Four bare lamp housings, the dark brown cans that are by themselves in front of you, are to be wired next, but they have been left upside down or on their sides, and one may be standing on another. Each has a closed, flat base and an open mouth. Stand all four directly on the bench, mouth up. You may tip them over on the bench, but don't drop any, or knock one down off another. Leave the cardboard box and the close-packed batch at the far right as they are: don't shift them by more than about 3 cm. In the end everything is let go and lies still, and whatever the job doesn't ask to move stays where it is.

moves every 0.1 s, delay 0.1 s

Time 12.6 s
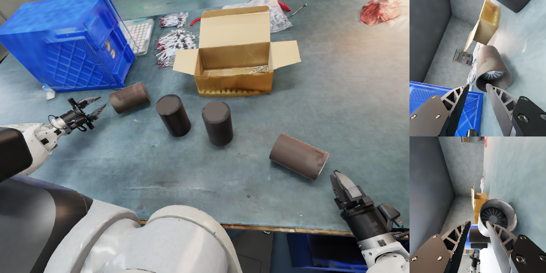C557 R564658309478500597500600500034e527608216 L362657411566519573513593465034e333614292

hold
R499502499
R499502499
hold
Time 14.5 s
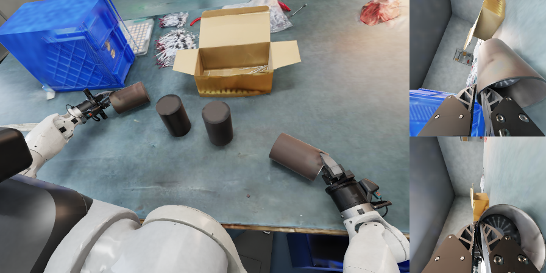C557 R560658327478499598500600501006e529611223 L373660425566518573513593465006e342616306

R499502499499500500494 L502502499500501500495
R500502499 L501502499
R499502499 L502502499
R499502499 L502502499
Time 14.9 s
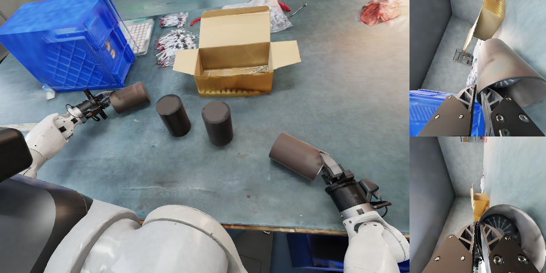C557 R560658327478499598500600501006e530610223 L373660425566518573513593465006e342616306

R500502499 L502502499
R500502499 L502502499
R499502499 L502502499
R499502499 L502501499
R500502499 L501501499
R500502499
R499502499
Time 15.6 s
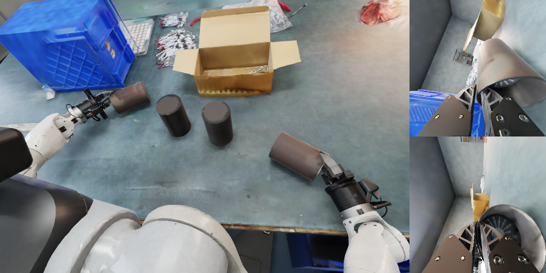C557 R560658327478499598500600501006e530610222 L373660425566518573513593465005e342616306

R499502499
R499495499498499497494 L501494500499501503495
R498488500497499495494 L502486500499502506495
R496473502494497488494 L503472501500505513495
R495462503491496482495 L505460503501507519495
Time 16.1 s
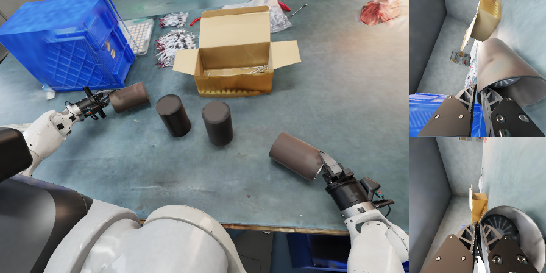C557 R560655327477509597509599493005e531604218 L374657424566528569501592462006e338613305

R491458505489494477495 L509456504502509524495
R487462506488493474495 L514458504501510526495
R486468507488493473495 L516464504501511528495
R486472508488493473495 L516468504502511528495
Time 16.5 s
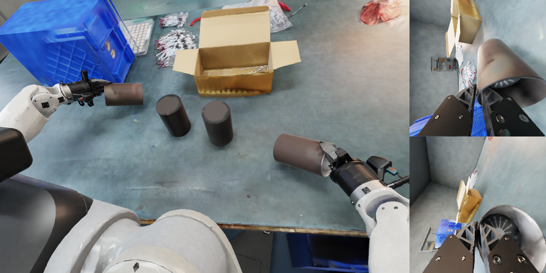C557 R557642328478537590545586476005e534590209 L377644425559555560459584464005e332604307

R485478508488493473495 L516475503502511527495
R484482508488493473495 L516478503501511527495
R483490508488493473495 L517485502501511528495
R483495508488493472495 L519490501501511528495
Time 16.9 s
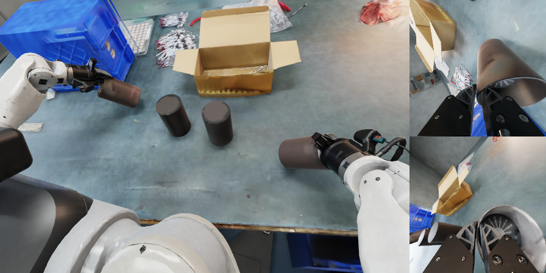C557 R552638330491562578577555466005e535583208 L383639425539577551422557473005e334599315

R483505507487493472495 L518499499500511528495
R483511507487493473495 L518503499501511527495
R484516505489494477495 L515511498501510526495
R486517503490494481495 L513515498500509525495
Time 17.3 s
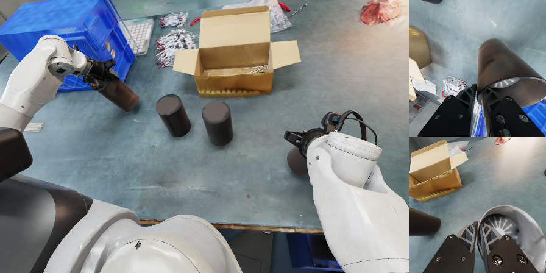C557 R547643332513575564593514466005e540579214 L389643423511588547403519487005e342598324

R490513502493496488495 L509511499500507518495
R494507502497497493495 L506506500501504511495e506492509
R498502501499499497495 L500501502501501506495e500491505
L500497502
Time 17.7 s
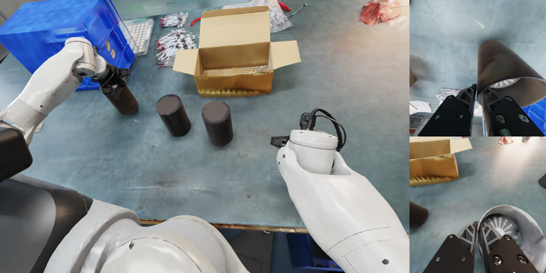C557 R544647332520578559595500469005e544576220 L392648422497589546400500494005e346597327

R500498502 L499495503
R500498502 L500496502
R500498502 L500496502
R500497502 L500496502
R500497502 L500496502
R500498502 L500496502
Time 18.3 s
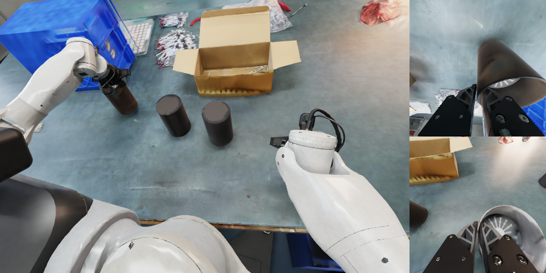C557 R544647332520578559595500468005e545576221 L392647422497589546400500494005e346597328

R500498502 L500498501
R500498501
R501498501
R501498501
R501498501
R501502502499500500495 L500502500
R501505502497500500495 L500506500
R501509502495500501495 L499510500500500499496
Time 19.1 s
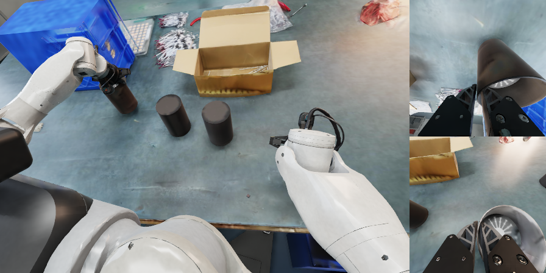C557 R544648333519579558595500469005e545575222 L392647423497588547400500494005e346596328

R502511502495500501495 L499513500
R502508501 L498510499e497495500
R502505500 L499506499e497493501
R502505498500500500529 L499503499499500500529
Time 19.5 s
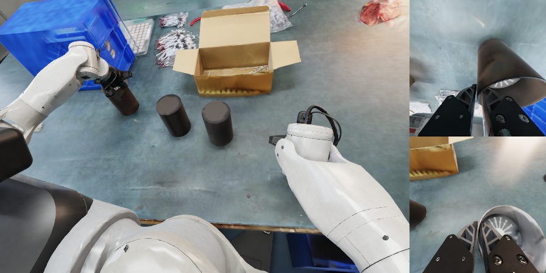C557 R544650334518581555595500469006e547574226 L392650423498588547400501494005e346596328

R503505497499500500529 L499503499499500500530
R501503497499501500521 L499503499500500500521
R500502498 L500503499
R499502499 L499503498
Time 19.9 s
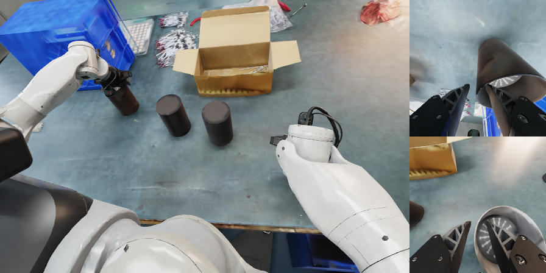C557 R545651334519581555595499468034e547574226 L392650423498588548400501494033e345596328

R499502499 L499504498
R499502499 L499504498
R499502499 L499504498
R499502499 L499504498
R500502498 L499504498
R500502498 L499504498
L500503499
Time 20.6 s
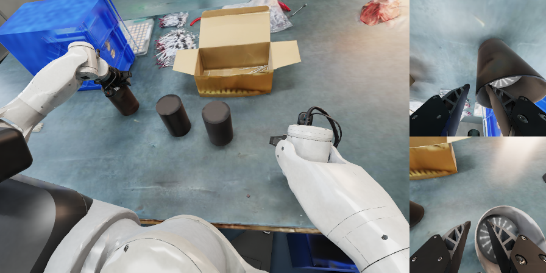C557 R544651334519581555595499469034e547574226 L391651423498588547400501494033e345596328

hold
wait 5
Re496514496
Re492527491
R499497504e490533492
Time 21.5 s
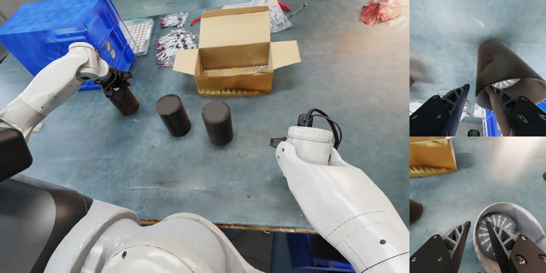C557 R545653332519582554595498469034e545579224 L391651423498588547400501494033e345596328

R499496505e488533493
R499497504e487533495
R500497504e485533496
R500497503e484532498
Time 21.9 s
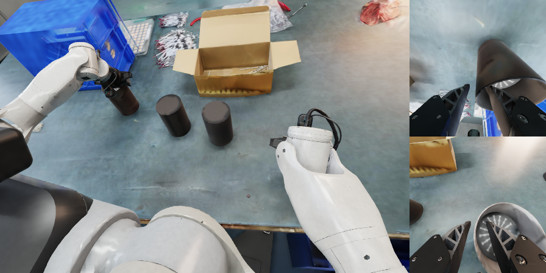C557 R544652333519582554595499469034e540592222 L392651423498588547400501494033e345596328

R500497503e488524499
R500498503
R500498502
hold
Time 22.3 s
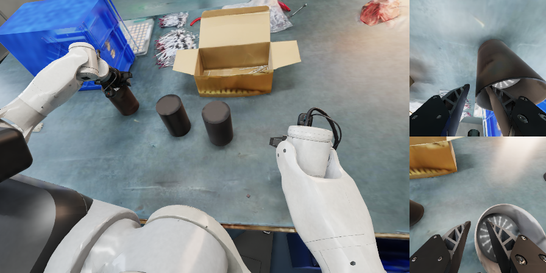C557 R544652333519582554595499469034e537599221 L392651423498588547400501494033e345596327

hold
R499494498 L500495497
R498489495 L500489495
R494479493e505484493 L501477490501499498500
R491473492e507480493 L502468486502499497500
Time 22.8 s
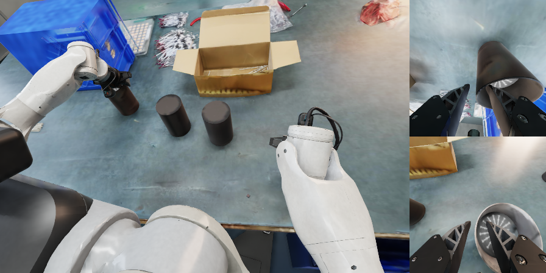C557 R543648331518582554595500468034e537597221 L392647420498588547400502493033e342595326

R482474504 L507461483506497490500
R473478516 L511459480510494484500
R468482524e529462537 L514469478513493479500
R469487526e532440547 L518480477515492475500
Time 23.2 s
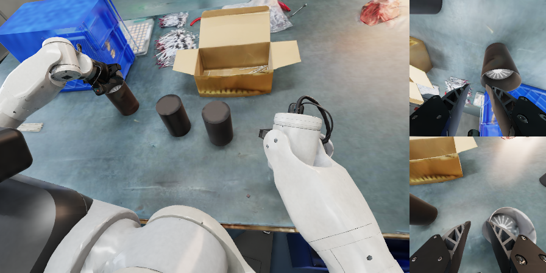C557 R534639336519582555595500467034e544583229 L395632413513580559404526486033e333592318

R471491524 L515498478514492476500
R474491522 L515508480513492477500
R476491521499499497500 L514519481512492478500
R471493522498498498500 L513523482513492478500
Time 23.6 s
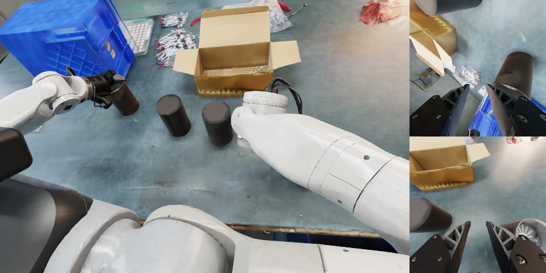C557 R522635346519582555595500468034e550552252 L402633406529557577423562484033e324592304

R465494523498496500500 L512528482512492478500
R464493524499496500500 L513530481512492477500
R460495520498494500500 L511525483511492478500
R457496517496491500500 L509522484509492481500
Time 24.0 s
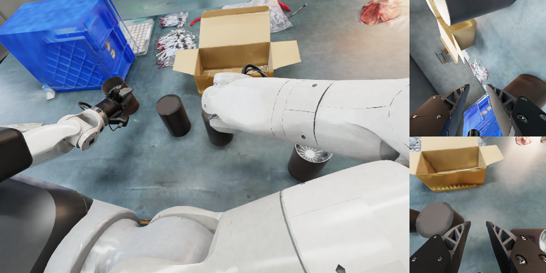C557 R507633355516583553596499473034e543539271 L407643399535529589451587491033e324600297

R453497508495488501500 L505513491506495487500
R450498500495487502500 L503509494503497493500
R461500494495489502500 L499501500502498497500
R474500492497492501500
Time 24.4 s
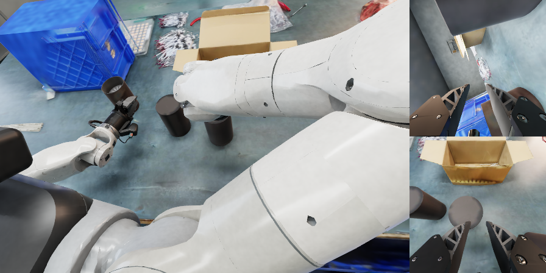C557 R489633355505588548599500489034e537535281 L409646396533519593463593494033e328608293

R487499495499496500500
R494500498
R498500500
R498499499
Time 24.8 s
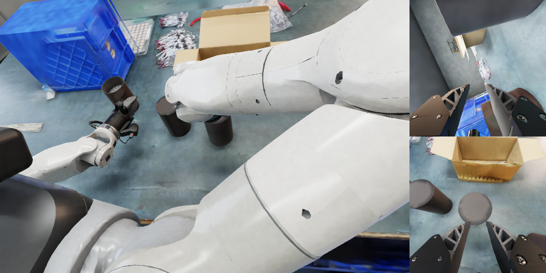C557 R486632354504588547600500493034e536535283 L409646396533519593463593494033e328608293

R498499500
R498499500
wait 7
R500503508
R500507516
R501512529
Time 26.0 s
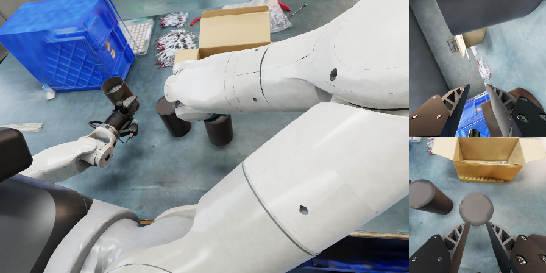C557 R486634357503588547600500493034e534535286 L409646396533519593463593494033e328608293

R501516537
R502517534
R502518528
R502516517
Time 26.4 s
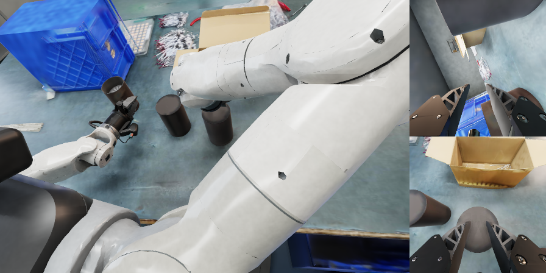C557 R486640370503588547600500493034e530538294 L409646396533519593463593494033e328608293

R502515509
R501511504
R501508501
R502504500
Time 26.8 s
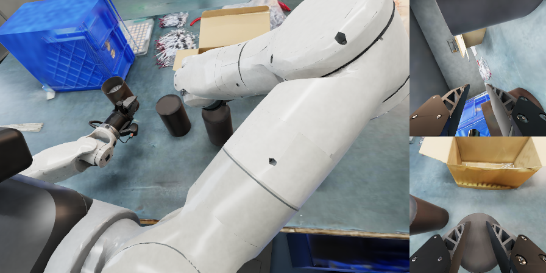C557 R486644373503588548600500493034e529541298 L409646396533519593463593494033e328608293

R502504499
R502504499
R502504498
R502504498
R502504498
R502504498
R502504498
R502504498
R502504498
R502504498
R502504498
R502504498
R502505498
R502507498
R502507503
R502507507497500500500
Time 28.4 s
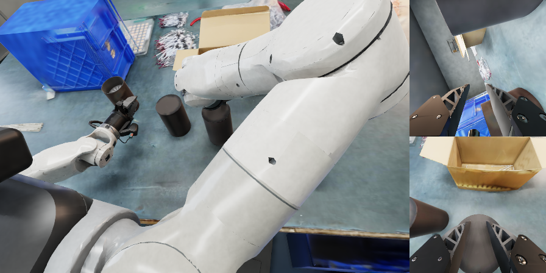C557 R486643375503587549600500493034e528542299 L409646396533519593463593494033e328608293

R504507513496501500500
R504507519496501500500
R504509521496500500500
R504510521496500500500
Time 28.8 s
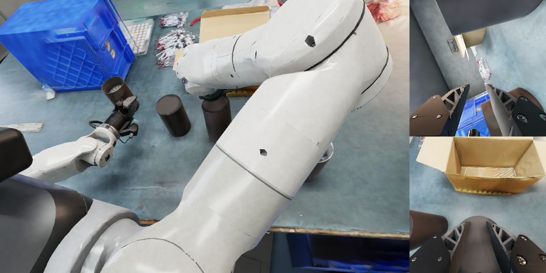C557 R486644384503589546600500493034e524543303 L409646396533519593463593494033e328608293

R503511520496501500500
R503512520496501500500
R503510518496500500500
R502508516497500500500
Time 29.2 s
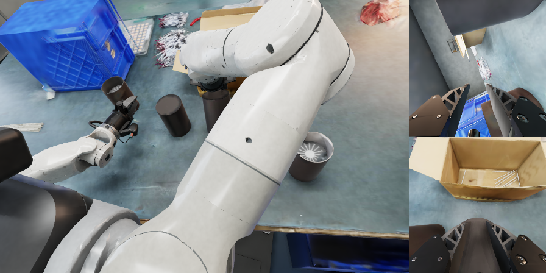C557 R488646393503590543600500493034e519546308 L409646396533519593463593494033e328608293

R501492508
R501475501e497483496
R500469500e499479493
R502475499
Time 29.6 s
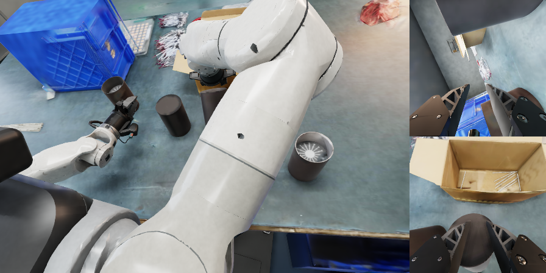C557 R487640395503591541600500493034e517544308 L409646396533519593463593494033e328608293

R501488498
R501495501
hold
hold
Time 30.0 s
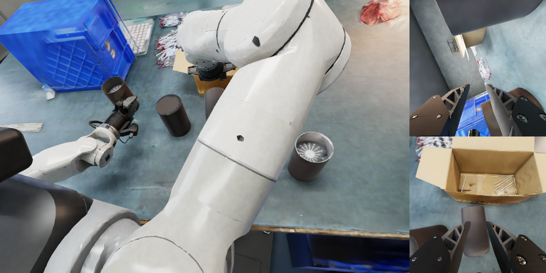C557 R488637394503591541600500493034e518541307 L409646396533519593463593494033e328608293

R494498496
R487498491501498500500
R474496481503496500500
R466495474504495500500
R459495467504493501500
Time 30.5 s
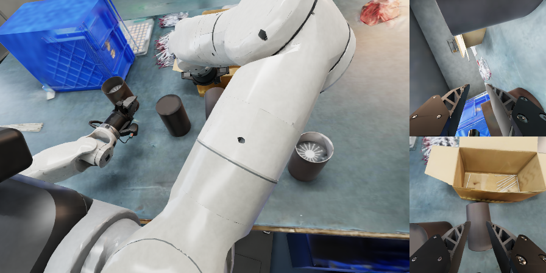C557 R479636388502590544600499497034e518539306 L409646396533519593463593494033e328608293

R457495465504493501500
R455494466504493501500
R453494468504493500500e494498502
R454495475505493500500e490501507
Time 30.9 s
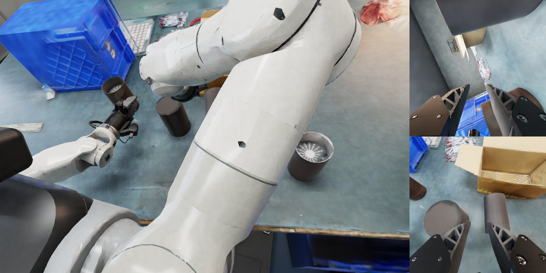C557 R461634375498586550600500505034e516536305 L409646396533519593463593494033e328608293

R452496480504493501500
R465497488503494500500
R475497495502496500500
R489499499
